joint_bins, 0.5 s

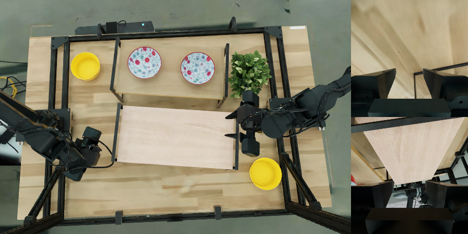R joints 27 57 61 -49 20 31, -71 -183 260, 1 74 -67, -98 15 15, 52. L joints -45 61 30 -37 -7 -17, -132 284 66, -16 -35 -92, 91 -41 0, 51. Camera -185 -20 1029, 19 0 -98, -5 -100 -1

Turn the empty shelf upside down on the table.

162 133 127 122 153 84 161 117 124 126 134 115 185 160
